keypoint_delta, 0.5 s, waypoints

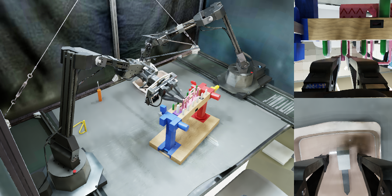R -4 734 1115, -8 100 -4, -53 -1 85, 44. L 126 547 720, 73 26 -63, 65 -1 76, 7. Camera 755, 0 60 80, 100 0 0

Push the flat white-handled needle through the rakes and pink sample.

R500506499506499497501500505 L500500500495500494505500505
